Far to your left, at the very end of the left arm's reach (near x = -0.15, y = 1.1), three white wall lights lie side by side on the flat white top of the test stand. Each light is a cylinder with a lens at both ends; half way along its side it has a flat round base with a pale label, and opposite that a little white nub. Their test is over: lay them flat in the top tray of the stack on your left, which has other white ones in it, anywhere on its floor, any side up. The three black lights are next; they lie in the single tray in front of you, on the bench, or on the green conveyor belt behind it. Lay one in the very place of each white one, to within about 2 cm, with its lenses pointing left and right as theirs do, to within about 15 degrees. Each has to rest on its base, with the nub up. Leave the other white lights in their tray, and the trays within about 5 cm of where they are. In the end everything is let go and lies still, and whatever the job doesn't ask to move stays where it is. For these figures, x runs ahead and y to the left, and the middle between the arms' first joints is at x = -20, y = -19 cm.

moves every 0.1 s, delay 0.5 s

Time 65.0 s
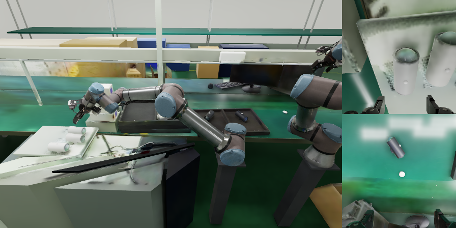C532 R748608549505587549400504504088 L344674502438578509486500401063

hold
hold
hold
hold
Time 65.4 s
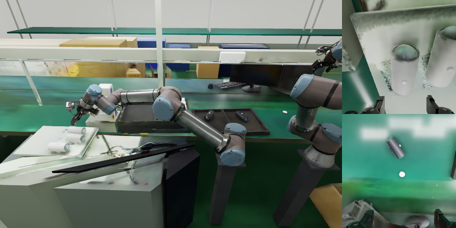C532 R748608549505587549400504504088 L341677502438578509487500401063

L501498500
L500496500
L500496501
L500497501
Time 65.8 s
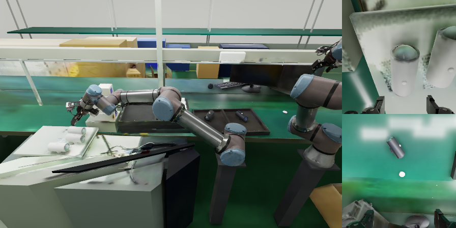C532 R748608549505587549400504504088 L341677502438578509487500401063

hold
hold
hold
hold
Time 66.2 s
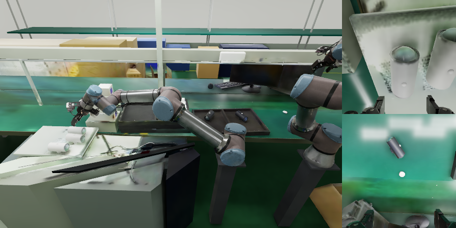C532 R748608549505587549400504504088 L342677502438578509487500401063

hold
L501516500
L501531500
L501546500
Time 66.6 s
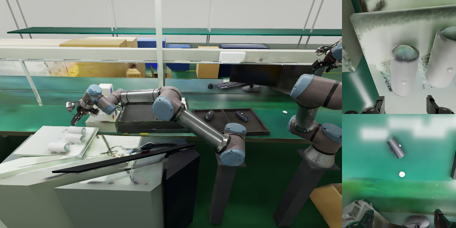C532 R748608549505587549400504504088 L342677502438578509487500401063

L502558500
L501552500
L501543500
L501532500
L501523500
L501516499499500499460
L501510499499500499460
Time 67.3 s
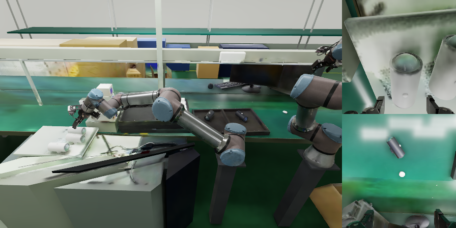C532 R748608549505587549400504504088 L342685502437577509487500401063

L501506499499500499460
L500504499
L500503499500500499460
L500502500500500499460
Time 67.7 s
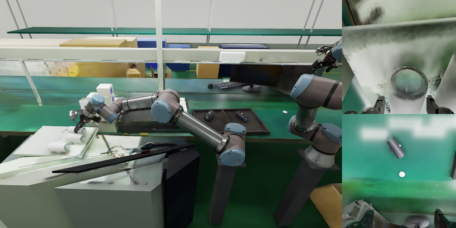C532 R748608549505587549400504504088 L342692502437577509486500401063

L500501500500500499460
L500500499
hold
hold
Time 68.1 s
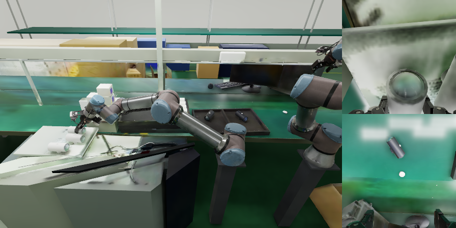C532 R748608549505587549400504504088 L342693502438578508486500401052

hold
hold
L502486499
L504471499
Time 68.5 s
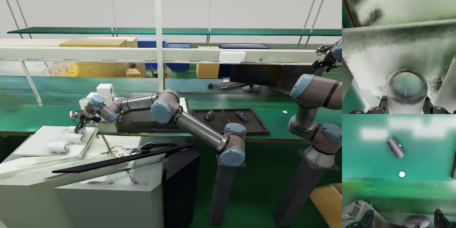C532 R748608549505587549400504504088 L342693502438578509486500401052

L521451498
L538434498500499501490
L565438499500498501490
L587446501500497501490
L603455502500496501490
L613463504500496500490
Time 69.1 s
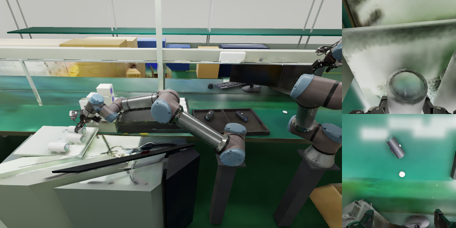C532 R748608549505587549400504504088 L342691502438578508486500401052

L618468508500496500490
L620470511500496500490
L620473518500496500490
L619476524500495500490
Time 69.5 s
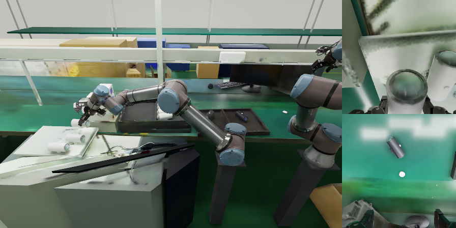C532 R748608549505587549400504504088 L355677502438578508488500401052

L615480536500495500490
L611484547500494501490
L599490564500495501490
L588495578500495501490
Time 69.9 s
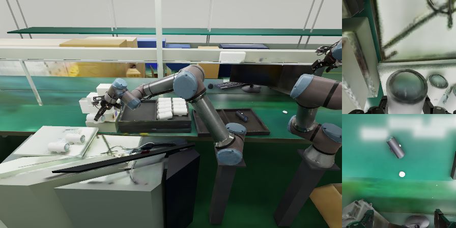C532 R748608549505587549400504504088 L383668504438578505491500400052

L572500592500495500490
L559504602500496500490
L546508609500496500490
L536510614500497500490
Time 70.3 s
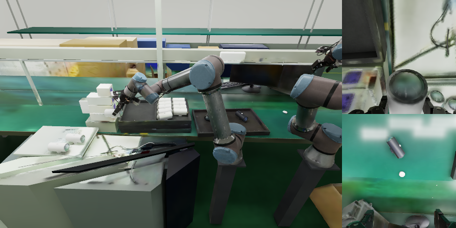C532 R748608549505587549400504504088 L410663512438578503495500400052

L527514618
L521516620500497500490
L513533606
L507550592
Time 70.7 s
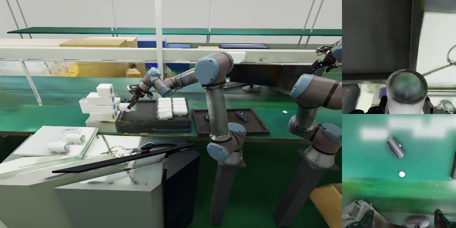C532 R748608549505587549400504504088 L429662533438578500499500400052

L503558564
L501561540
L500549522
L500536511
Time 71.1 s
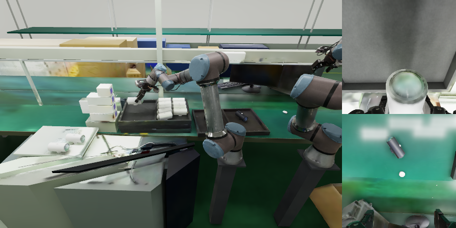C532 R748608549505587549400504504088 L436665560438578499502500400052

L500525505
L500519502
L500512501
L501508500
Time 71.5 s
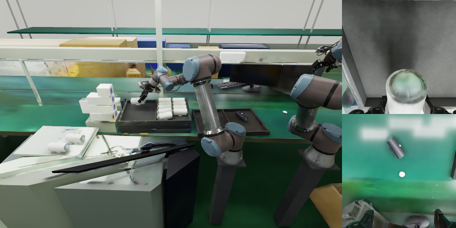C532 R748608549505587549400504504088 L437677578438578498503500400052

L501505500
L501503500
L501503500
L501502500
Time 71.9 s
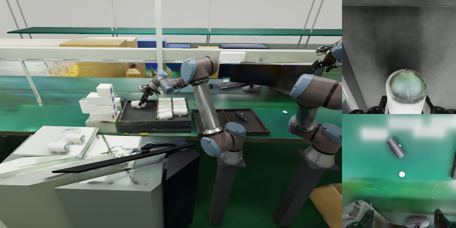C532 R748608549505587549400504504088 L436684580438578498503500400052

L501502500
hold
hold
hold
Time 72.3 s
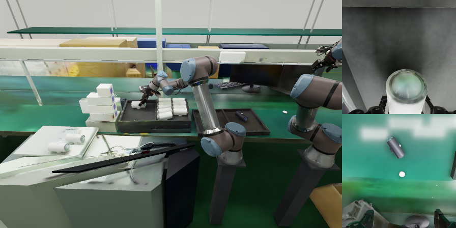C532 R748608549505587549400504504088 L437685580438578498503500400052

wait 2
L499500500500500500518
L499500500500500500518
L499500500500500500518
L499499500500500500518
L499499500500500500514
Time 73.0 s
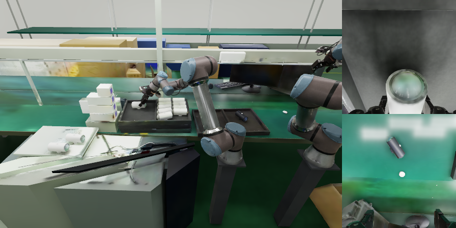C532 R748608549505587549400504504088 L437686580438578498503500400052

hold
hold
hold
hold
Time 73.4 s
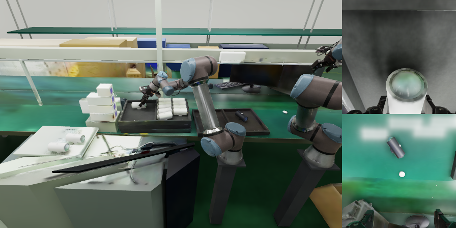C532 R748608549505587549400504504088 L437686580438578498503500400063

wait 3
L502486500
L504473501
L519453499500499501505
L533437497500497501505
L559442493500495501505
L580453488500492500500
L596465484500490500500
L605474482500489500500
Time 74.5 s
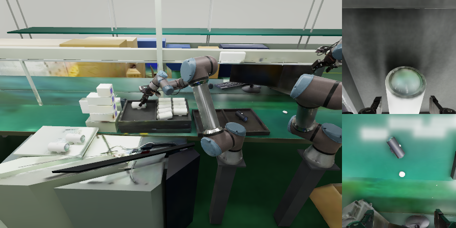C532 R748608549505587549400504504088 L437684579438578497503499400070

L610480481500489501500
L612484480500488501500
L613488479500488501500
L614491479500487501500
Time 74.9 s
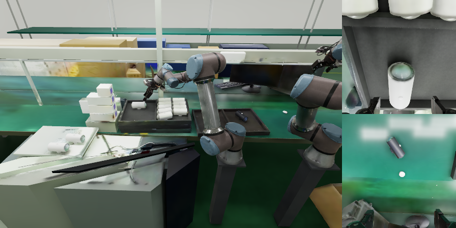C532 R748608549505587549400504504088 L449671578438578495507499400075

L614495479500487501500
L614498478501487501500
L614504478501486501500
L613509478501486500500
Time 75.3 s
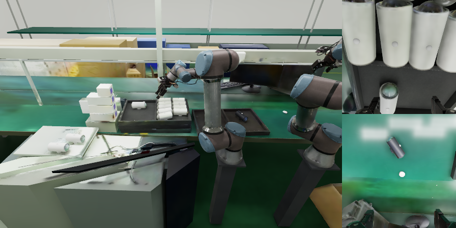C532 R748608549505587549400504504088 L475666574439578489516499401075

L612518478500485500500
L610525479500485500500
L609533482500482501500
L608538485500479501500
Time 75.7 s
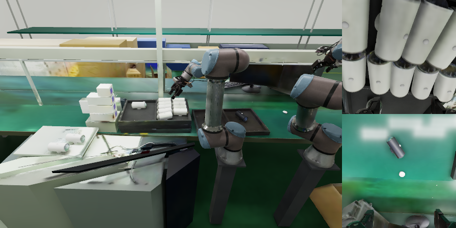C532 R748608549505587549400504504088 L502664570440578482527499404075

L607542494500473501500
L606545501500467501500
L601543512500461501500
L595542521500456501500
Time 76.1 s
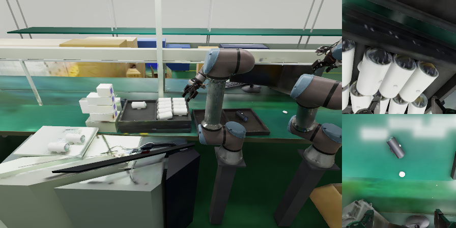C532 R748608549505587549400504504088 L530668565443578475539499408075

L578534523499460501500
L562528524499465500500
L541518518499476500500
L525511512500485500500
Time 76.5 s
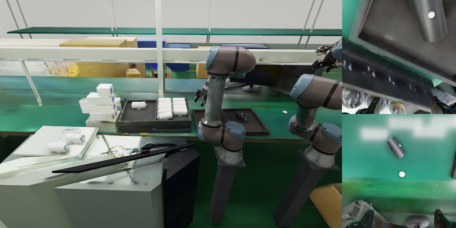C532 R748608549505587549400504504088 L555678563449578464557500418075

L513506507500492500500
L506503503500496500500
L503501502
L501500501
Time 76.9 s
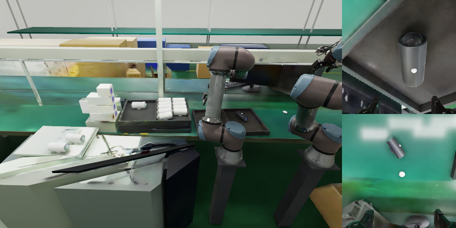C532 R748608549505587549400504504088 L575687568463578449581500441075

hold
hold
hold
hold
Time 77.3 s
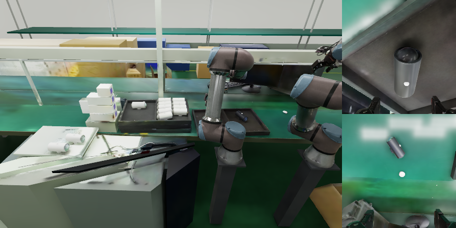C532 R748608549505587549400504504088 L579689570468578446586499449075

L501515499500501500500
L503529499501503501500
L503544499501503501500
L503553498500503501500
L502547499
L501538499
L501527499
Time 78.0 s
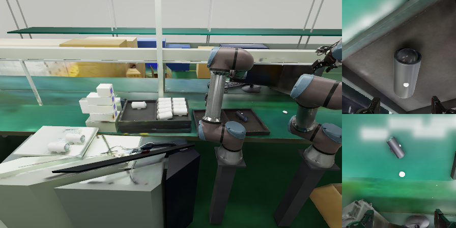C532 R748608549505587549400504504088 L580690570469578445586499450075

L500519499
L500512499500500500460
L500506499500500500460
L500503499500500500460
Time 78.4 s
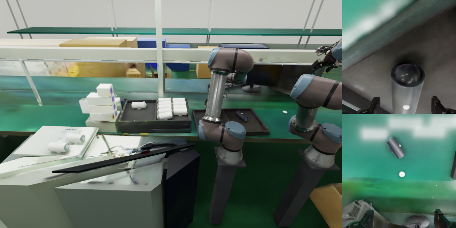C532 R748608549505587549400504504088 L580701570467578446585500448075

L500500499
L500499500500500500460
L500498500500500500460
L500497500500500500460
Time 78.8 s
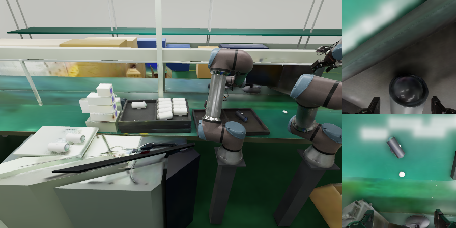C532 R748608549505587549400504504088 L580706570467578446585500448075

L500496500500500500460
L501496500
L501496500
L501497500
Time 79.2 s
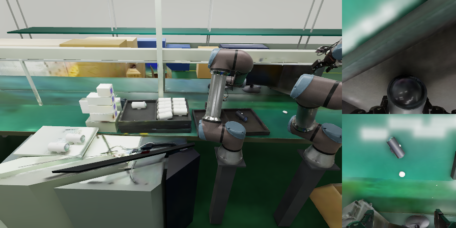C532 R748608549505587549400504504088 L580706570467578446585500448049

L501498500
L501498501
hold
hold
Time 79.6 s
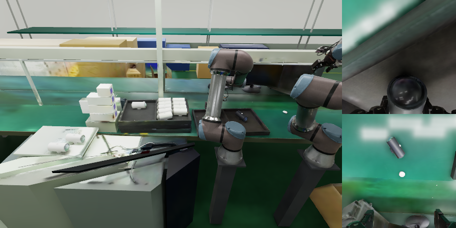C532 R748608549505587549400504504088 L580706570467577446585500448049

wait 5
L500486501
L501472502
L497449495500506500490
L493430486500512500490
L481424466500523500490
L469424448500532500490
L454431434500538500490
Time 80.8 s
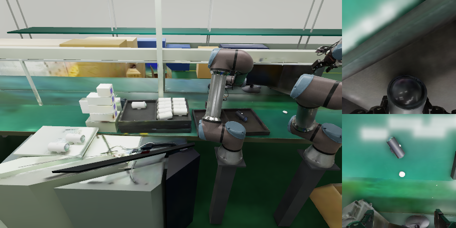C532 R748608549505587549400504504088 L581704570467578446585500448049

L443438427500540500490
L431446427500539500490
L423451428500537500490
L414458433499533500490
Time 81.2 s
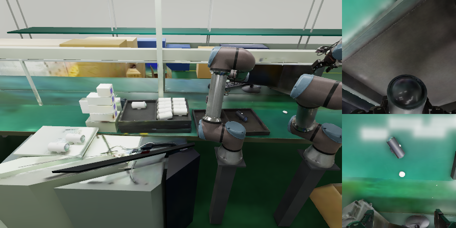C532 R748608549505587549400504504088 L579690567462578450580500440049

L409462436499529501490
L403468441499525501490
L399472445500522501490
L395476450500518501490
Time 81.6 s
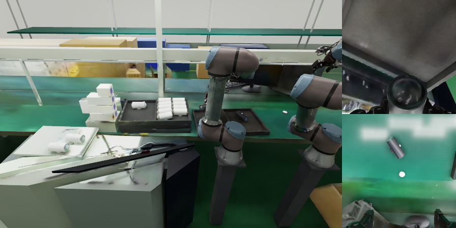C532 R748608549505587549400504504088 L566673551449578464557500418049

L393479453500515501490
L390482457500512501490
L388484460500510501490
L387487462499508501490
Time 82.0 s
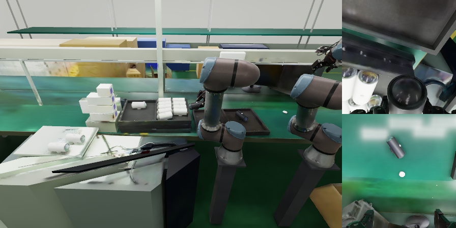C532 R748608549505587549400504504088 L545664536441578478534500406049

L385490464499507501490
L384493467499506501490
L383496468499506501490
L382498471500505501490
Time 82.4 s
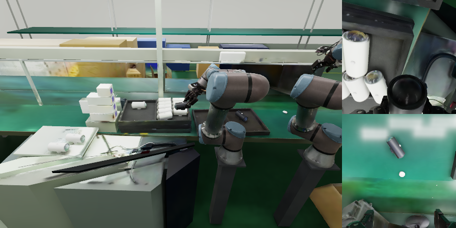C532 R748608549505587549400504504088 L520658525439578487521500402049

L381501473500505501490
L381504475500506501490
L380506477500506501490
L380509478500506501490
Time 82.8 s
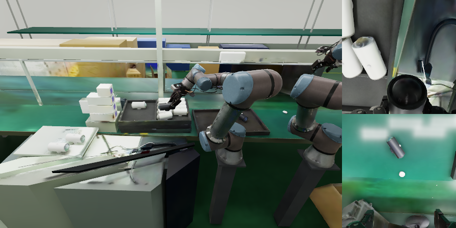C532 R748608549505587549400504504088 L493656518439578491515500401049

L380511480500506501490
L381514481500506500490
L381516483500506500490
L381518484500506500490
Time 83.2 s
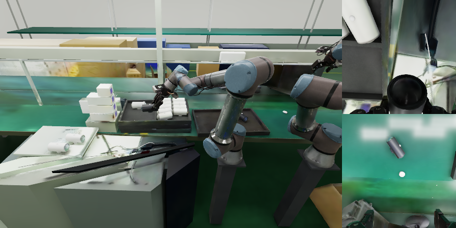C532 R748608549505587549400504504088 L465656512438578494511500401049

L381519485500507500490
L382521487500507500490
L382522488499507500490
L383524489499507500490
